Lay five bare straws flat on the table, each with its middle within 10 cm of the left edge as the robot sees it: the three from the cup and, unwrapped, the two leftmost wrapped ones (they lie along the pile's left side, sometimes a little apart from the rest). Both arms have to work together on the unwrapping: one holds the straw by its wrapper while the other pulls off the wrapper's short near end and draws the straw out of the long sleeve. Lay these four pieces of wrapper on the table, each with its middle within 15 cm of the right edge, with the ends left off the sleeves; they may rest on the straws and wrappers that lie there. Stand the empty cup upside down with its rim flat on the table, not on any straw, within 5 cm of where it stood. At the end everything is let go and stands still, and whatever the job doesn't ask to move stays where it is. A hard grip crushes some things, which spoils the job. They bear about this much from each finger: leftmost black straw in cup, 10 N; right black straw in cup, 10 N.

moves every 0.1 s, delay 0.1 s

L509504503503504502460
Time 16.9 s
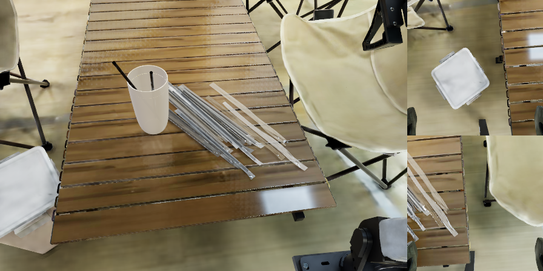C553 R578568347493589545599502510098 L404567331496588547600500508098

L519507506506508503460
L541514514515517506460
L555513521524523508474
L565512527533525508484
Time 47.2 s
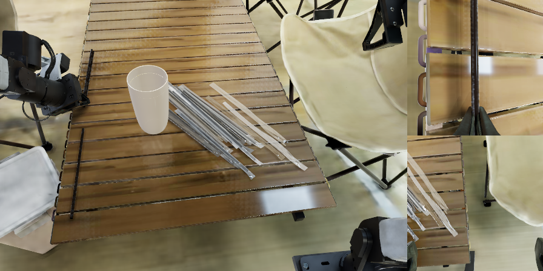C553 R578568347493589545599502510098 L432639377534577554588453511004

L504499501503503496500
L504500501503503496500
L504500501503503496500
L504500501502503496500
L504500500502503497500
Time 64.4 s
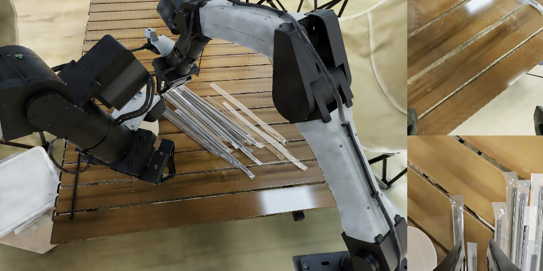C553 R479631381457590508567526569021 L481610312533592521587479455097

R493501500 L485505497512515516500
R494502499 L485503500508508510500
R494502499 L487501502505503506500
R494503499 L490501500503502504500
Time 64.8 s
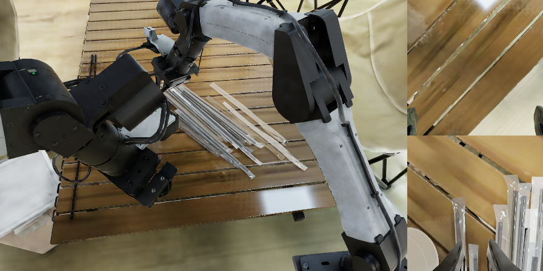C553 R479630381456589508567527569021 L480611310525593526580496440097

R494502499 L491500499502501503500
R495502499 L492500499502501503500
R495502499 L492500499502500503500
R495503499 L492500498
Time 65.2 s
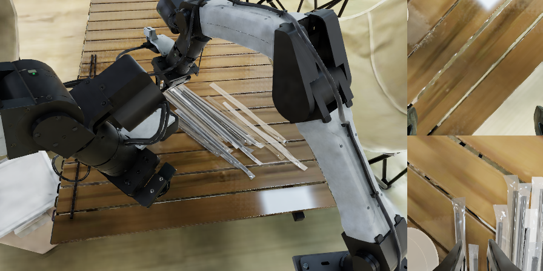C553 R478630381456589508567527569021 L480612311524593527579498439097

R494502499 L492500498
R495502499 L493500498
R495503499 L492500499
R495503499 L493500498
R495503499 L493500498
R495503499 L493500498
R495503499 L493500499
R493505498 L493500499
R491507497498500503500 L493500498
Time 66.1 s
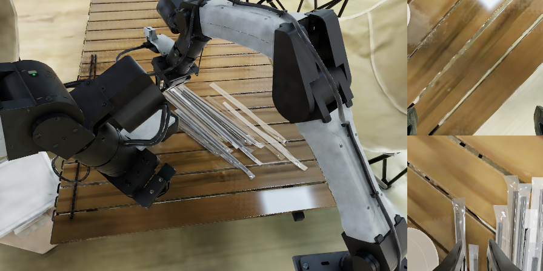C553 R478630381456589508567527569021 L479612311523593528579499439097

R487512494496500504500 L494500498
R483518490494500505500 L494500499
R483523488493500505500 L494500499
R483525486493499504500 L494501499
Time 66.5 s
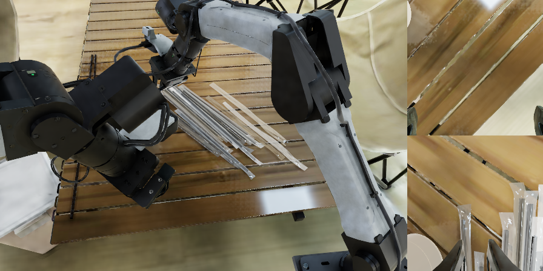C553 R476631381452587507566530569021 L479611311523593528579499439097

R486524489494499503500 L494501499
R488521492496500502500 L495501499
R490519494497500501500 L495500499
R491518495 L495500499
